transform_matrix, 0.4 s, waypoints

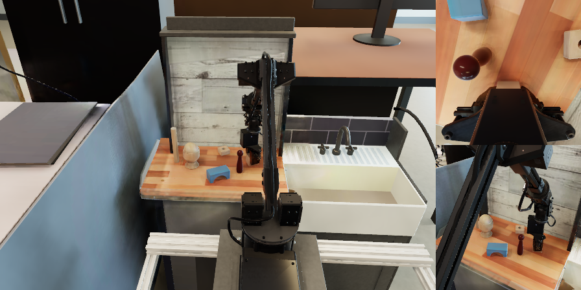R 393 25 19, -1 0 -100, 93 38 -1, 28. Camera -417 47 569, 84 8 -53, 9 -100 0
matrix: -0.378 0.926 -0.013 0.393 0.926 0.378 -0.004 0.025 0.001 -0.014 -1.000 0.019; gripper: 0.028

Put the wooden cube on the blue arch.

matrix: -0.372 0.928 -0.009 0.396 0.928 0.372 -0.003 0.038 0.000 -0.009 -1.000 0.051; gripper: 0.000
